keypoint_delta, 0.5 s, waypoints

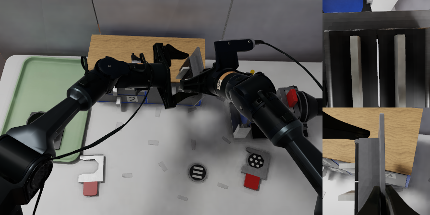R 103 662 414, -27 73 63, 96 17 22, 4. L 66 696 435, 85 44 27, -18 -23 96, 98. Camera 956, 0 90 45, 100 0 0

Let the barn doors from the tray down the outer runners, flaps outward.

R503499500505501501496499499 L463486488499504504497508495
